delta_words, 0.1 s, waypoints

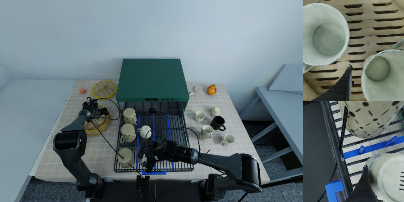R -21 746 213, -48 87 12, 25 0 97, 57. L -353 809 503, -17 94 31, 88 0 47, 85. Camera 897, 1 78 62, 100 -2 0

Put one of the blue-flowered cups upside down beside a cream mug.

R left 1 cw 1 tipleft 1 open 13 L up 1 tipaway 0 close 32
